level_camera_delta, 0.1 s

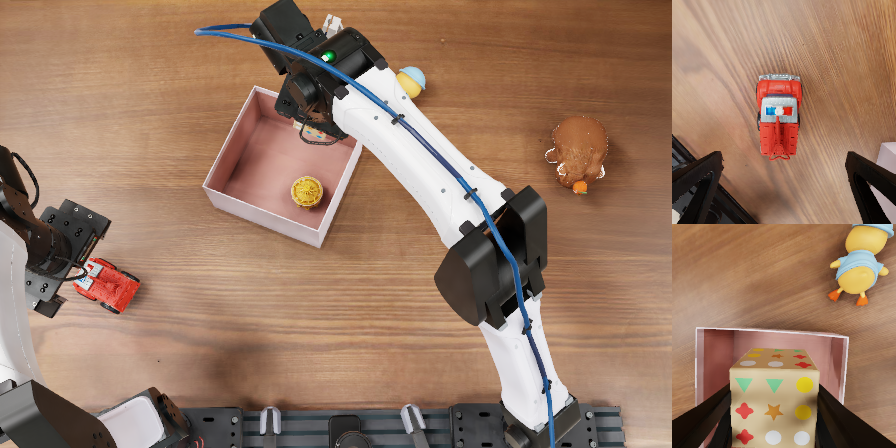R -18 719 407, -4 93 37, 93 17 -34, 49. L -339 748 185, -3 100 6, 43 -4 90, 92. Camera 884, 1 95 31, 100 -1 0

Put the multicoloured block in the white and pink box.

R495501503503504498457 L502509496498500498499
